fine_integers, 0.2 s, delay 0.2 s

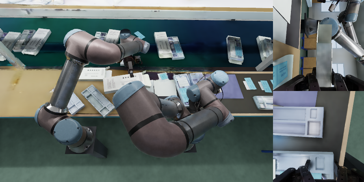R 227 -411 72, 8 1 -100, -99 -14 -8, 57. L 380 0 122, -99 -17 0, 0 1 100, 33. Camera -175 -5 930, 49 -3 -87, -1 -100 2
22734,-41125,7231,-23293,20146,-854,5693,37956,8,12198,12783,-10860,-10809,3261

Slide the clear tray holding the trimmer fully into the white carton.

30008,-40331,9538,-27429,13764,-597,2983,37957,31,12191,12781,-10870,-10808,0
